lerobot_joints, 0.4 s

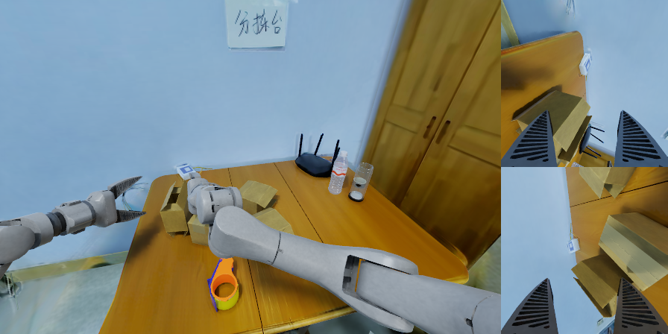R joints -9 -4 -71 -100 127 57 -43, 616 233 206, 76 43 -49, -53 -4 -85, 118. L joints 66 41 -28 -97 -149 29 37, 604 415 205, 87 -31 -37, 40 3 92, 118. Base. Camera 48 24 652, 85 0 -52, 0 -100 -1
{"right_j1.pos": -9.2, "right_j2.pos": -3.8, "right_j3.pos": -71.4, "right_j4.pos": -99.8, "right_j5.pos": 127.0, "right_j6.pos": 57.5, "right_j7.pos": -43.1, "right_grip.pos": 98, "left_j1.pos": 65.7, "left_j2.pos": 41.2, "left_j3.pos": -28.1, "left_j4.pos": -97.4, "left_j5.pos": -149.0, "left_j6.pos": 29.5, "left_j7.pos": 37.2, "left_grip.pos": 99, "forward.pos": 0.0, "left.pos": 0.0, "turn_left.pos": 0.0}

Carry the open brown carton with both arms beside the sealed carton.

{"done": true}
